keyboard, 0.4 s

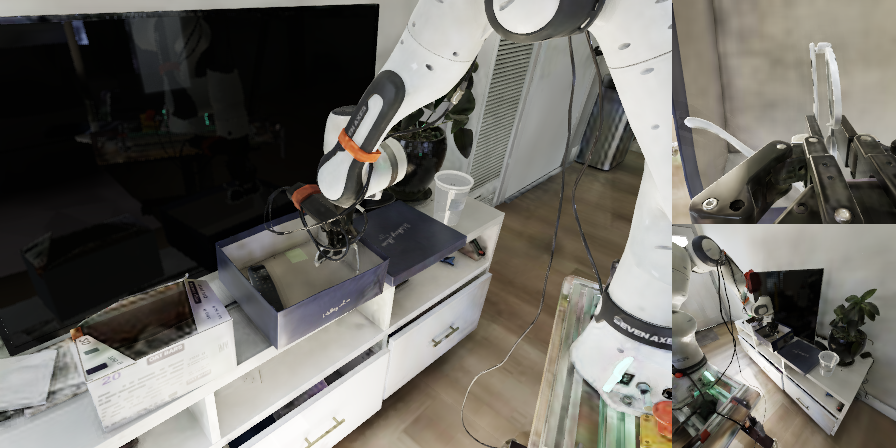R 25 600 859, -4 99 10, -63 -10 77, 16. Camera 918, 2 53 85, 100 -5 0

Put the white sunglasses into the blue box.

> a1 f35 w2 x16
